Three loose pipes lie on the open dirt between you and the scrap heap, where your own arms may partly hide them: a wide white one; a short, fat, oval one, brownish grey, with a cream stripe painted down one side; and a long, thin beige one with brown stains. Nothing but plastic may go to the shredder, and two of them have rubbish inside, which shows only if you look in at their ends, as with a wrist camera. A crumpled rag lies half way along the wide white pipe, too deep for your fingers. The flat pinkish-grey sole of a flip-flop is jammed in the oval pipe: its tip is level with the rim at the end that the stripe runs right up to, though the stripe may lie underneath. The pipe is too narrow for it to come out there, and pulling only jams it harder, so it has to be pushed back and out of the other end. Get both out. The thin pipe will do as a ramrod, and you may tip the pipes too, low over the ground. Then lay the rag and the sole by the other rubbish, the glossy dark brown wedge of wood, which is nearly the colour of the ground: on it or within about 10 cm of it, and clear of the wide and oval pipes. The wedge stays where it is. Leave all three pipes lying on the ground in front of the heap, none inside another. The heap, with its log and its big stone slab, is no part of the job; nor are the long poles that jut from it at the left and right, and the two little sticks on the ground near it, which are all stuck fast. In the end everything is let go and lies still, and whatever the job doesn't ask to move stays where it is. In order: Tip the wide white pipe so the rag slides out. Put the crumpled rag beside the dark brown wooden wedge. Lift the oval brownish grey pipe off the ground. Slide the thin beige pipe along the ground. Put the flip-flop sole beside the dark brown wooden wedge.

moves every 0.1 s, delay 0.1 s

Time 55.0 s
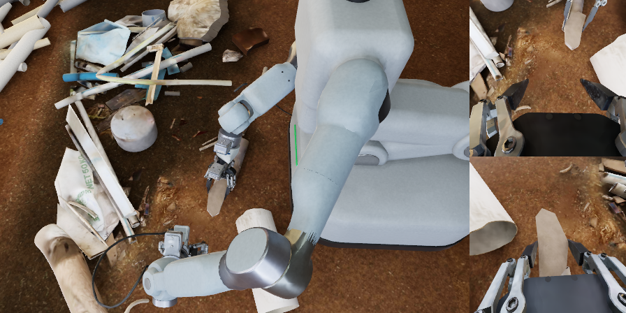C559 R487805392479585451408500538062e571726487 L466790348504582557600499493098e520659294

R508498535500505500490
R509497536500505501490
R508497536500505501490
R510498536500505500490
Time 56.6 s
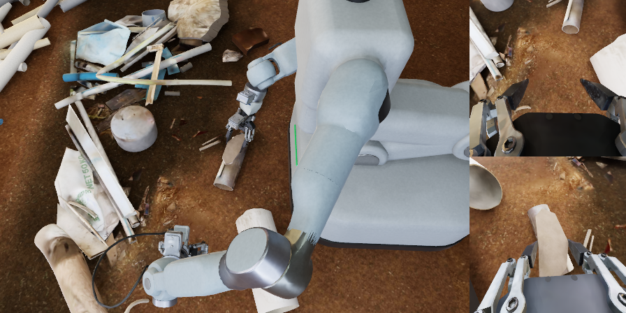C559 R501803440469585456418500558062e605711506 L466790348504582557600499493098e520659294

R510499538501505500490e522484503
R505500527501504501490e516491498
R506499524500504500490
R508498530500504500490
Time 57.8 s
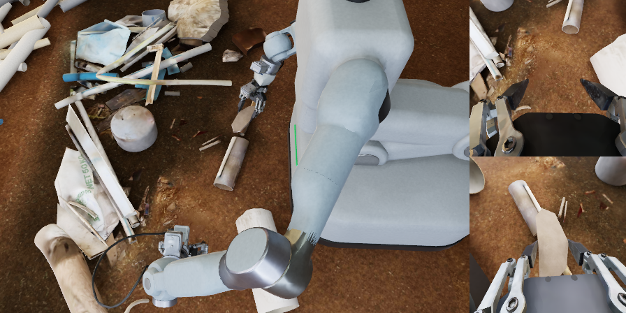C559 R511801473463584462428500570062e620696512 L466790348504582557600499493098e520659294

R511500540501505500490
R507500527
R508501527501503499490
R509499531500504500490
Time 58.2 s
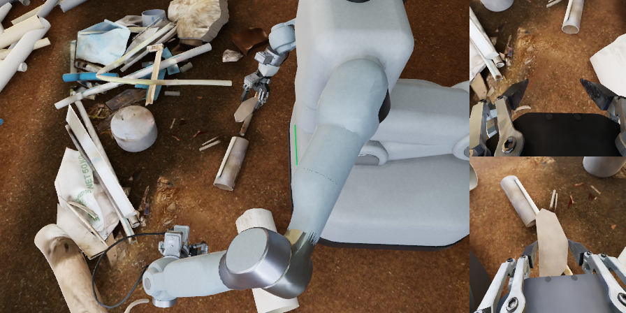C559 R515800484461584463432500574062e624691513 L466790348504582557600499493098e520659294

R511500541501505500490
R508501527501503499490
R507502527501503500490
R508500531501505500490
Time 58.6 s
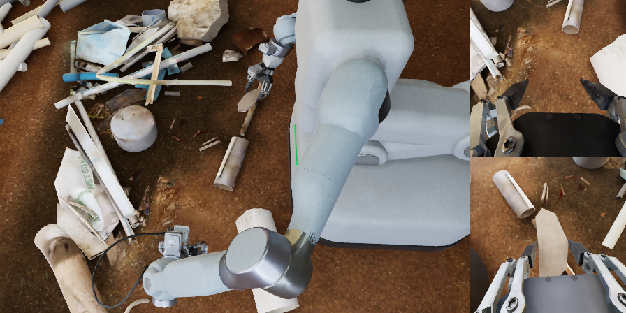C559 R518800495459584465436500577062e626688514 L466790348504582557600499493098e520659294

R513502540502506499490
R508501525501503500490
R508502527501503500490
R509501532500505500490
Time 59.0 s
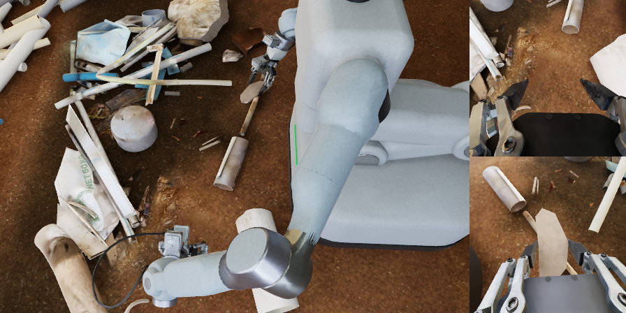C559 R521800506457584468440500580062e628685514 L466790348504582557600499493098e520659294

R512502541501506499490
R508502526501503500490
R507502526501503500490
R509502531500505500490
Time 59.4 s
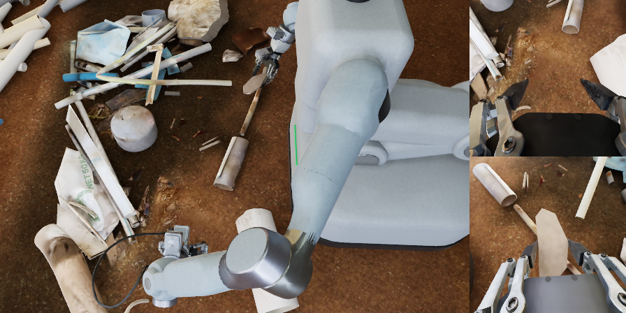C559 R525801517455584470445500584062e628684515 L466790348504582557600499493098e520659294

R512503541501506500490
R508502527501504500490e499495507
R508503526501504499490e498495508
R509503531500504500490
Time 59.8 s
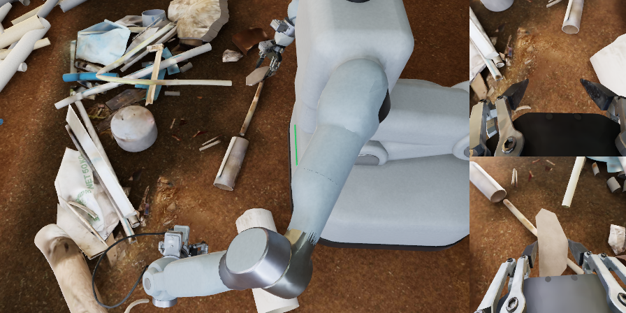C559 R528801528453584473451500587062e628682516 L466790348504582557600499493098e520659294

R513505539501505500490
R508503527501504500490
R506502525501504500490
R506503531500505500490
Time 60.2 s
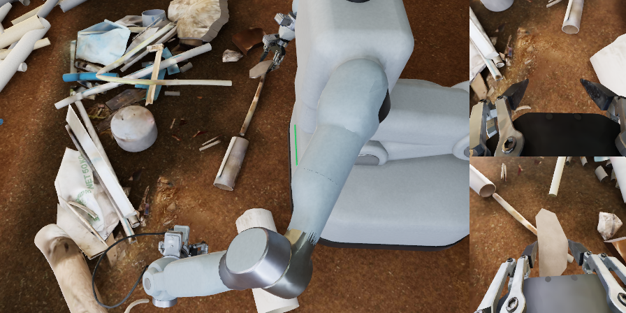C559 R533803539452585476456500590062e627682518 L466790348504582557600499493098e520659294

R509504540501506500490
R505503527501504500490
R506503526501504500490
R507503532500505501490
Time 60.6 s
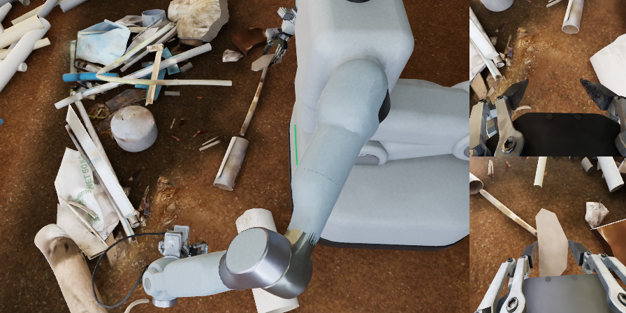C559 R536804550451585479461501592062e626683520 L466790348504582557600499493098e520659294

R510504540501506500490
R506503527501504500490
R505503525501504500490
R507504531500505500490
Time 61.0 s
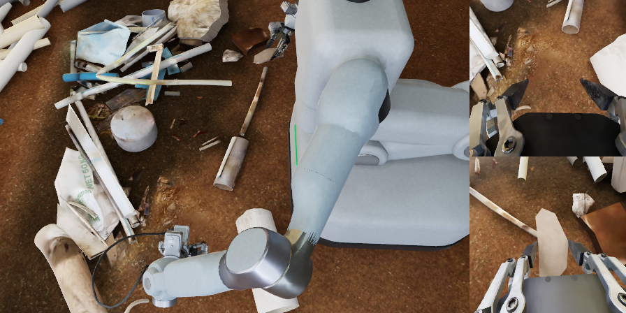C559 R539806561450585482467500594062e623684522 L466790348504582557600499493098e520659294

R509504539501506500490
R505502527501504500490
R503511522500503500490
R502520525500503501490
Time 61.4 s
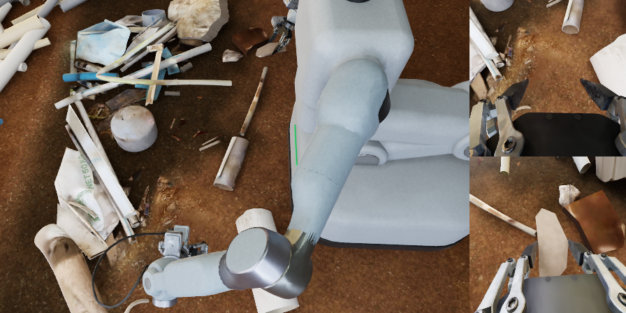C559 R542808572450585485472500596062e619686524 L466790348504582557600499493098e520659294

R503521524500504500490
R502526516
R498532512
R498524507
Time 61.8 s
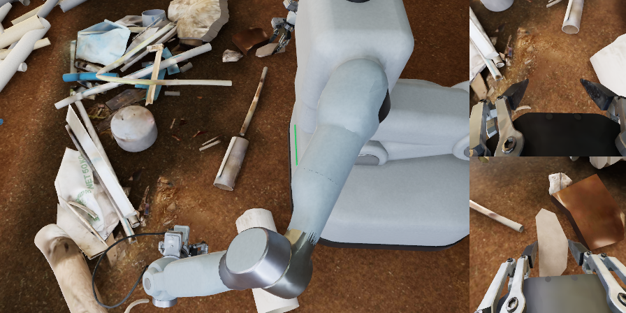C559 R543817579449585487475500597062e610693527 L466790348504582557600499493098e520659294

R499517505
R499517503
R498511502501500500517
R499504501500500500517
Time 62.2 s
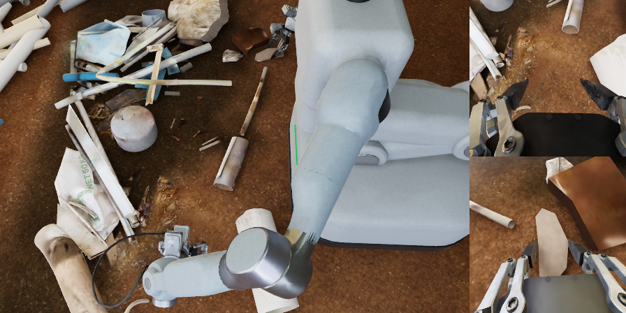C559 R543825581449585487476500597062e602698528 L466790348504582557600499493098e520659294

R499500501500500501515
R499500501500500500505
hold
R498500501
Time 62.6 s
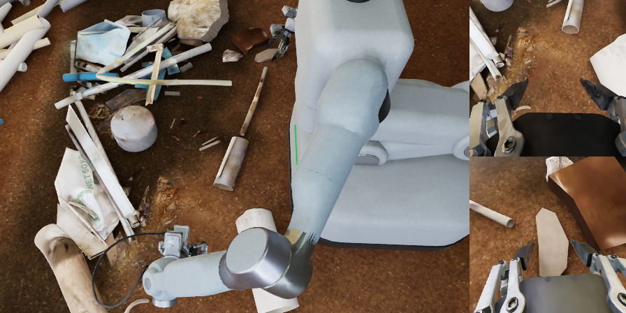C559 R543825581449585487476501597077e601698528 L466790348504582557600499493098e520659294

hold
R500487501
R501475501
R499458498501500501506
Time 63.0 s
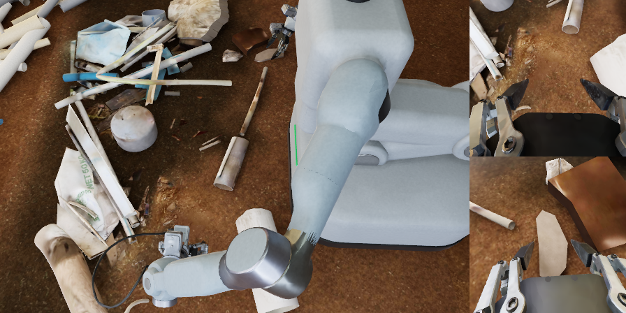C559 R542822581449585487476501597077e604696528 L466790348504582557600499493098e520659294

R498448495501500501506
R495445487500499501522e540459499
R493447482500499500519e535460498
R495460482501498499513
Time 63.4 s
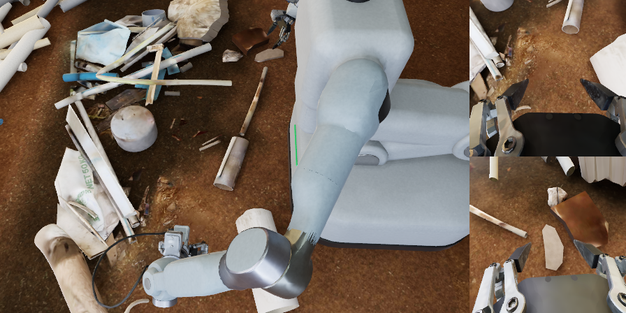C559 R541803578448585487477501597093e618684527 L466790348504582557600499493098e520659294

R495469486
R498484493
R499494499
hold
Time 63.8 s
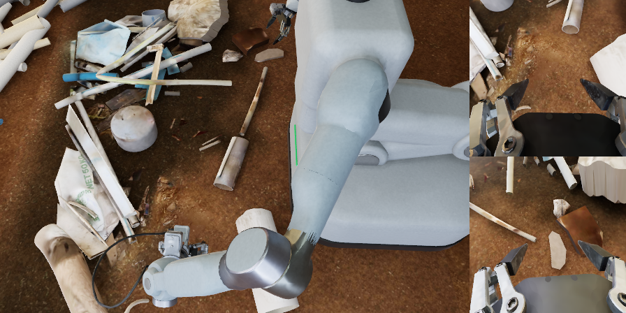C559 R539793573449585487475500597101e625676526 L466790348504582557600499493098e520659294

hold
hold
hold
hold
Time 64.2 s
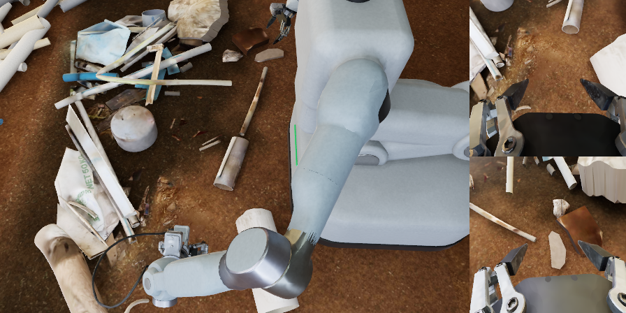C559 R540793574449585487476500597101e625676526 L466790348504582557600499493098e520659294

hold
hold
hold
hold
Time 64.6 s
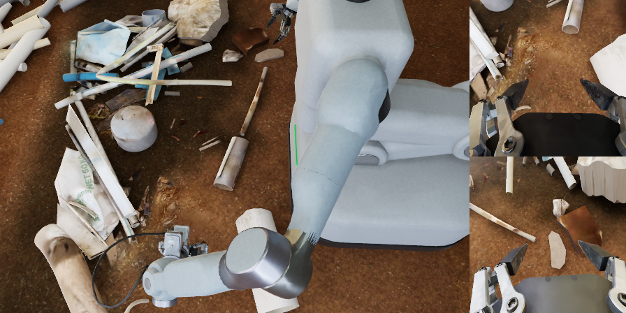C559 R540793574449585487476500597101e625676526 L466790348504582557600499493098e520659294

hold
hold
hold
hold
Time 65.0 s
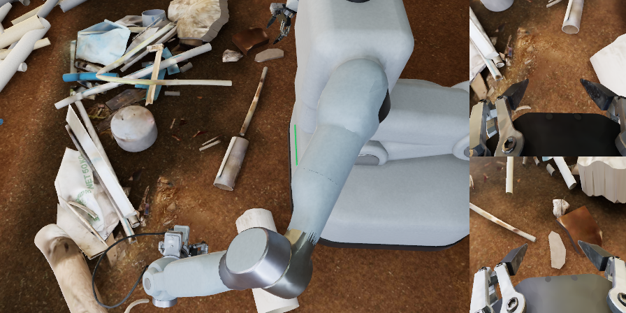C559 R540793574449585487476500597101e625676526 L466790348504582557600499493098e520659294

done
